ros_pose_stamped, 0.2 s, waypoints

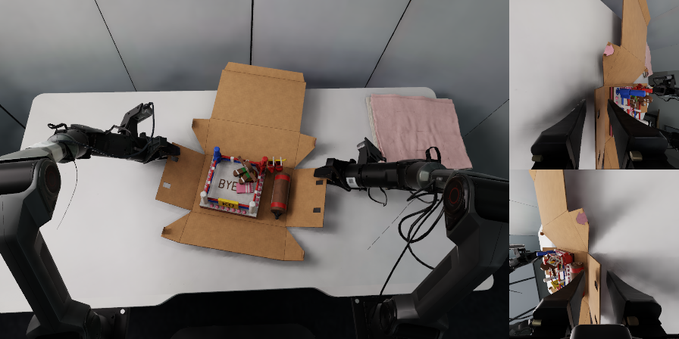R 347 -214 50, 30 66 -69, -13 -69 -71, 36. L 421 181 51, 20 -72 -66, -13 -69 71, 35. Camera 6 3 859, 41 -5 -91, -4 -100 3
right_pose: {position: {x: 0.3469, y: -0.2141, z: 0.0501}, orientation: {x: -0.913, y: 0.119, z: -0.113, w: 0.374}}
right_gripper: {position: 0.0361}
left_pose: {position: {x: 0.4215, y: 0.1805, z: 0.0505}, orientation: {x: 0.911, y: -0.018, z: 0.120, w: 0.395}}
left_gripper: {position: 0.0355}

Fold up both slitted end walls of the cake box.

right_pose: {position: {x: 0.3503, y: -0.2064, z: 0.0606}, orientation: {x: -0.913, y: 0.121, z: -0.120, w: 0.370}}
right_gripper: {position: 0.0152}
left_pose: {position: {x: 0.4216, y: 0.1697, z: 0.0620}, orientation: {x: 0.912, y: -0.018, z: 0.127, w: 0.390}}
left_gripper: {position: 0.0131}
